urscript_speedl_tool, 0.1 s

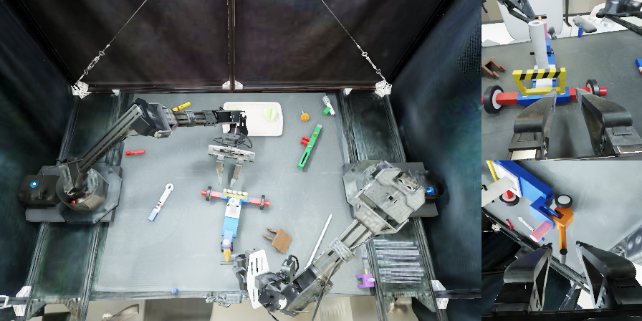R -2 877 90, -51 71 48, 6 59 -81, 28. L -32 911 335, -19 25 -95, -98 -1 19, 26. Camera 974, 1 91 42, 100 -2 0

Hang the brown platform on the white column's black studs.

speedl(in_tool([0.018, -0.014, -0.034, -0.05, 0.01, 0.35]), a=5) # right
rq_move(133) # right
speedl(in_tool([0.022, 0.022, -0.012, -0.04, -0.15, -0.35]), a=5) # left
rq_move(146) # left
